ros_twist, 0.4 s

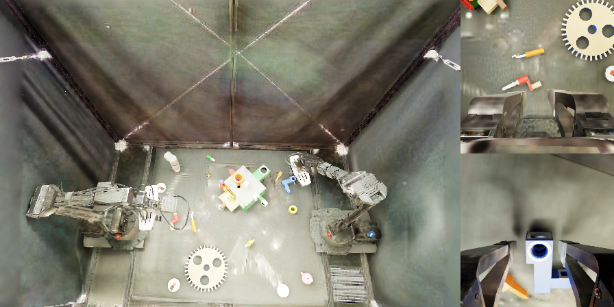R 256 -318 22, 0 0 -100, -95 -32 0, 46. L 2 254 275, 0 -29 -96, -100 0 0, 24. Camera -223 0 1250, 44 0 -90, 2 -100 1

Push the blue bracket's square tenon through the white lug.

right_twist: {linear: {x: 0.001, y: -0.002, z: -0.001}, angular: {x: 0.00, y: 0.00, z: -0.01}}
right_gripper: {position: 0.000}
left_twist: {linear: {x: 0.000, y: 0.000, z: 0.000}, angular: {x: 0.00, y: 0.00, z: 0.00}}
left_gripper: {position: 0.024}
